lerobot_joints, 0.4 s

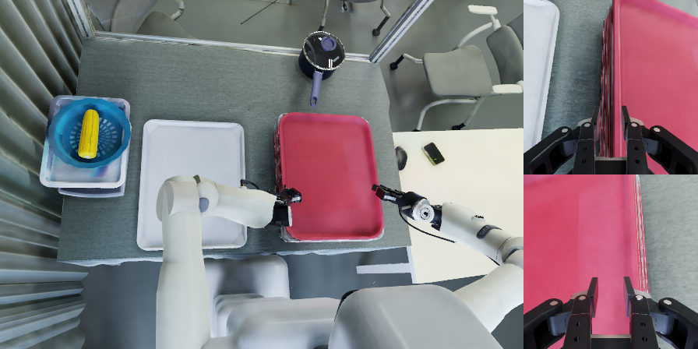R joints -92 -66 147 -88 -33 -9 -1, 400 -408 143, 57 27 -78, -2 -94 -34, 29. L joints -79 2 -114 -94 86 39 43, 399 -68 143, 56 -29 -77, -1 -94 35, 30. Camera 151 201 1140, 28 -20 -94, -5 -98 19
{"right_j1.pos": -92.3, "right_j2.pos": -65.6, "right_j3.pos": 147.5, "right_j4.pos": -87.9, "right_j5.pos": -33.3, "right_j6.pos": -9.0, "right_j7.pos": -0.7, "right_grip.pos": 33, "left_j1.pos": -78.8, "left_j2.pos": 2.0, "left_j3.pos": -114.0, "left_j4.pos": -94.3, "left_j5.pos": 86.1, "left_j6.pos": 39.3, "left_j7.pos": 43.1, "left_grip.pos": 34}

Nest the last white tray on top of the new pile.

{"right_j1.pos": -94.1, "right_j2.pos": -62.5, "right_j3.pos": 146.1, "right_j4.pos": -99.5, "right_j5.pos": -36.2, "right_j6.pos": 2.9, "right_j7.pos": -6.0, "right_grip.pos": 34, "left_j1.pos": -80.9, "left_j2.pos": 13.4, "left_j3.pos": -117.5, "left_j4.pos": -103.8, "left_j5.pos": 81.7, "left_j6.pos": 36.7, "left_j7.pos": 42.1, "left_grip.pos": 34}
